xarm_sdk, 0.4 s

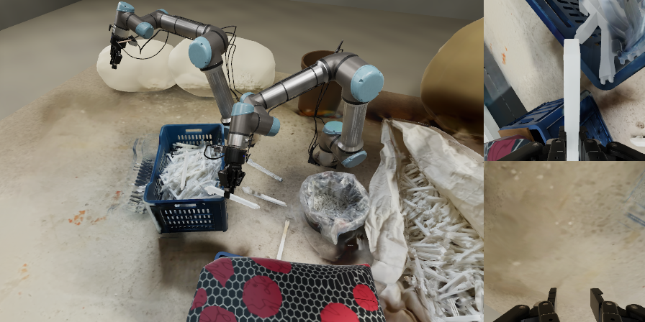R 122 -984 392, 31 -38 -87, 65 76 -10, 42. L 649 -74 311, 69 9 -72, -70 35 -62, 16. Camera 1148 168 1066, -64 -25 -72, -36 93 0
right.set_servo_cartesian([122.2, -984.5, 392.0, -173.3, 28.6, 142.8])
right.set_gripper_position(410)
left.set_servo_cartesian([649.1, -74.2, 311.4, -139.2, 17.5, -101.7])
left.set_gripper_position(152)

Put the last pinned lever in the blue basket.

right.set_gripper_position(405)
left.set_servo_cartesian([555.8, -209.1, 314.8, -161.7, 19.6, -124.5])
left.set_gripper_position(2)
